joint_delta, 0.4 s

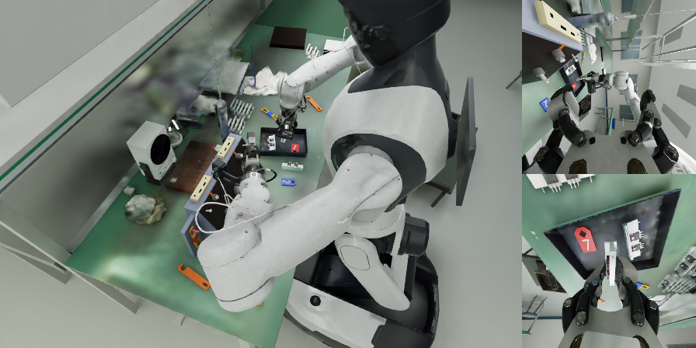R joints -15 -24 -4 -110 -43 -44 61, 341 -282 83, 4 2 -100, 99 14 4, 16. L joints -16 -31 50 -127 -60 -31 15, 350 44 300, 48 -87 -12, 1 -13 99, 108. Camera 48 628 995, 26 -56 -79, -91 -41 0

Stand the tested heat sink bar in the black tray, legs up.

R496497493504486491502484
